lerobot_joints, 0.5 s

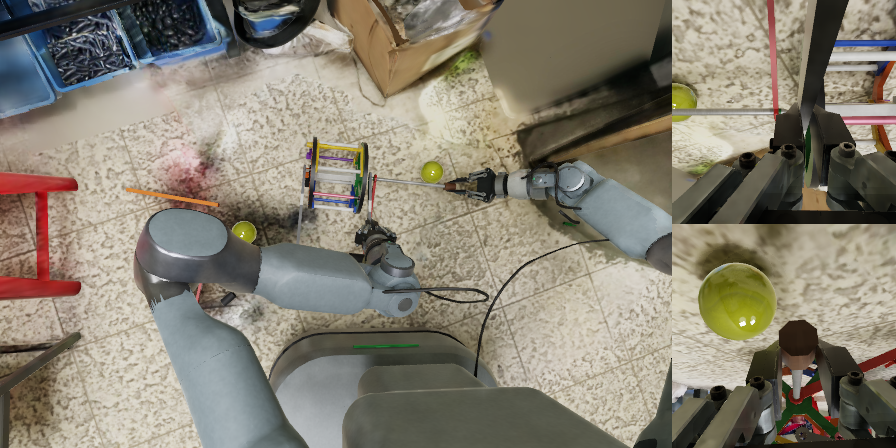R joints -7 47 -84 51 -129 -29 42, 443 -213 92, 6 72 -69, -100 9 1, 22. L joints 0 -61 85 -115 67 13 75, 342 36 194, 45 -3 -89, 9 100 2, 7. Camera 293 200 1105, 5 -9 -100, -1 -100 9
{"right_j1.pos": -6.8, "right_j2.pos": 46.9, "right_j3.pos": -84.1, "right_j4.pos": 50.7, "right_j5.pos": -128.7, "right_j6.pos": -28.7, "right_j7.pos": 41.7, "right_grip.pos": 22, "left_j1.pos": 0.2, "left_j2.pos": -61.2, "left_j3.pos": 85.5, "left_j4.pos": -115.1, "left_j5.pos": 66.6, "left_j6.pos": 13.1, "left_j7.pos": 75.1, "left_grip.pos": 7}

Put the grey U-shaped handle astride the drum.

{"right_j1.pos": -6.8, "right_j2.pos": 46.9, "right_j3.pos": -84.1, "right_j4.pos": 50.7, "right_j5.pos": -128.7, "right_j6.pos": -28.7, "right_j7.pos": 41.7, "right_grip.pos": 0, "left_j1.pos": 1.5, "left_j2.pos": -62.1, "left_j3.pos": 88.0, "left_j4.pos": -110.9, "left_j5.pos": 67.4, "left_j6.pos": 14.3, "left_j7.pos": 71.7, "left_grip.pos": 0}
